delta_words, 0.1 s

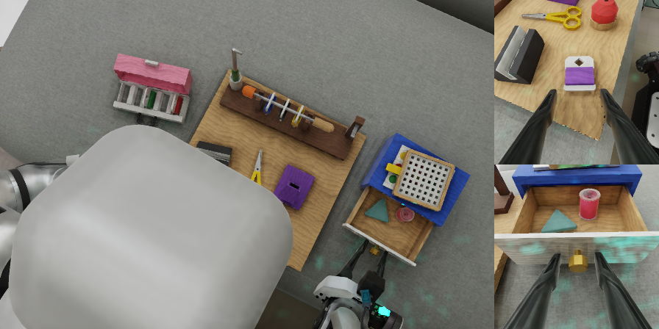R 198 968 17, 48 33 81, 86 2 -51, 30. L -115 977 117, 86 50 -7, -9 1 -100, 40. Camera 1007, 0 99 16, 100 0 0

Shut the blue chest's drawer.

R right 11 up 1 away 21 tipaway 0 close 1 L right 0 open 1
